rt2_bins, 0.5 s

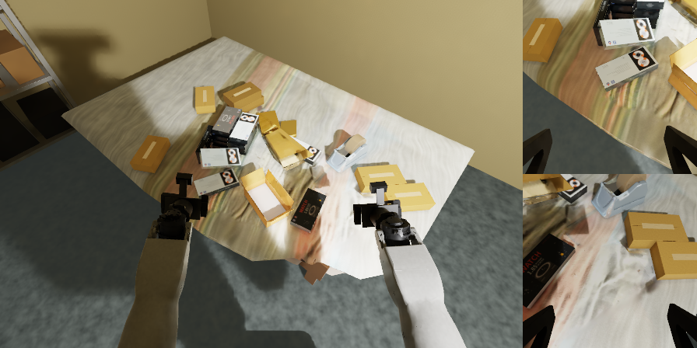R 589 -302 305, 76 -11 -64, 0 -98 18, 89. L 602 293 334, 79 8 -61, -1 -99 -14, 89. Base. Camera 159 58 1045, 60 0 -80, 0 -100 0

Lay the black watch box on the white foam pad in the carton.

0 128 128 128 128 128 128 2 128 128 128 128 128 128 2 138 111 134
